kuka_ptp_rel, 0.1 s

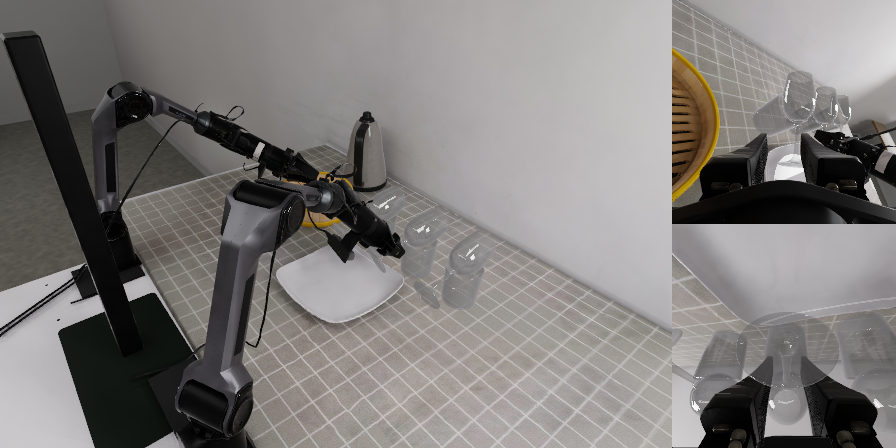R joints 27 116 -84 -48 36 -108, 494 -145 93, 66 -13 -74, 19 98 0, 31. L joints -4 104 -64 86 -42 65, 457 128 171, 60 -70 -39, -25 -62 74, 31. Camera -98 -715 684, 50 67 -54, 80 -60 1

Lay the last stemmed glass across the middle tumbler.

R: PTP_REL {A1 0.51, A2 -1.46, A3 0.28, A4 0.89, A5 0.99, A6 -0.83}
R: GRIP(32.2)
L: GRIP(31.7)
